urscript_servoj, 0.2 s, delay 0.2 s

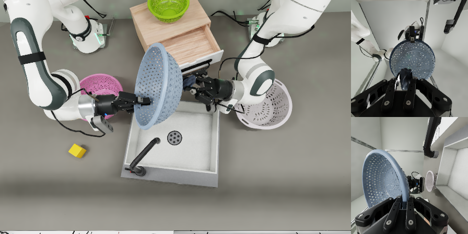R joints 27 21 -13 -115 103 94 -49, 538 -102 352, -6 100 3, 5 3 -100, 12. L joints -13 26 -13 -124 -127 82 -23, 493 44 392, 9 -86 50, 99 10 1, 34. Camera 843 23 1026, -34 -3 -94, 1 100 -4
servoj([0.4736, 0.3604, -0.2306, -2.0138, 1.7984, 1.6440, -0.8486]) # right
rq_move(221) # right
servoj([-0.2283, 0.4504, -0.2302, -2.1610, -2.2190, 1.4291, -0.3981]) # left
rq_move(159) # left

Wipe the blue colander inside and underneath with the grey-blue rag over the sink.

servoj([0.4736, 0.3604, -0.2306, -2.0138, 1.8016, 1.6440, -0.8486]) # right
rq_move(255) # right
servoj([-0.2223, 0.4647, -0.2334, -2.1410, -2.1973, 1.4284, -0.3998]) # left
rq_move(255) # left
